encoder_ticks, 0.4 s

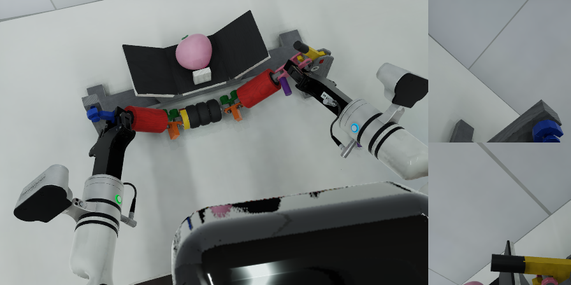R joints -7 105 -125 -80 -157 11 -128, 423 -171 123, 88 36 -31, 4 -71 -70, 13. L joints 23 -125 121 88 -29 4 -20, 402 138 127, 91 -23 -34, 7 -73 68, 16. Camera 16 71 922, 36 -9 -93, -24 -97 0
1974,3239,626,1134,259,2175,592,13,2311,625,3425,3045,1721,2090,1823,16

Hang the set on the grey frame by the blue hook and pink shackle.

1891,3228,631,1042,242,2141,558,28,2383,665,3469,3111,1721,2099,1822,31
